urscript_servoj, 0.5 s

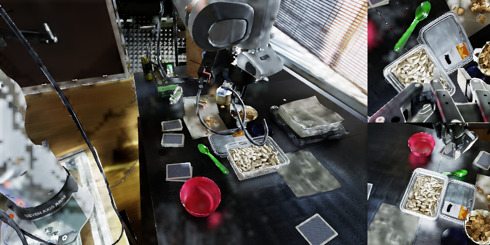R joints -3 3 -6 -132 12 139 33, 539 -63 226, 10 14 -99, 76 63 16, 30. Camera 164 -395 579, 38 66 -65, 85 -53 -3
servoj([-0.0531, 0.0516, -0.1065, -2.2967, 0.2041, 2.4181, 0.5743])
rq_move(169)

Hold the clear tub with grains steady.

servoj([-0.0552, 0.2458, -0.1585, -2.1590, 0.1629, 2.4611, 0.8606])
rq_move(167)
